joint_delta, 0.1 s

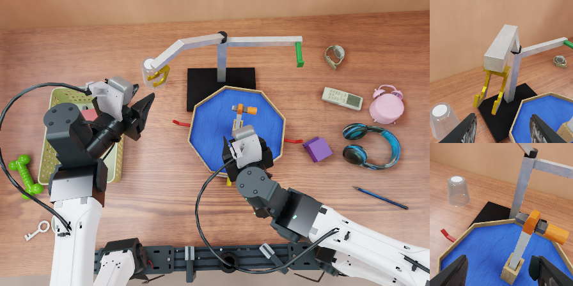R joints 59 65 36 5 39 10, 268 -17 228, 91 27 -31, 32 -94 11, 52. L joints 6 59 48 -7 39 9, 342 184 310, 81 -54 -24, -54 -84 4, 40. Camera 33 31 895, 32 0 -95, -2 -100 -1

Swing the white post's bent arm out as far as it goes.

R552549471548645575501 L581569604425670595499
